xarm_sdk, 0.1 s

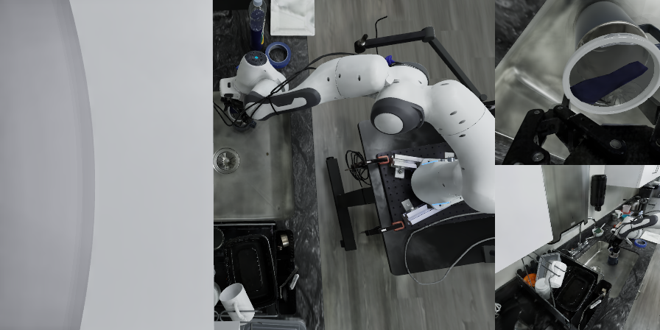R 675 -392 -19, 30 19 -94, -61 79 -3, 85. Camera 667 31 1205, -1 -18 -98, -99 15 -1
arm.set_servo_cartesian([675.2, -392.5, -18.6, -178.2, 20.6, -141.4])
arm.set_gripper_position(816)

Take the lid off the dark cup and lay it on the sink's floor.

arm.set_servo_cartesian([649.7, -361.7, -2.0, -181.3, 18.7, -136.6])
arm.set_gripper_position(435)
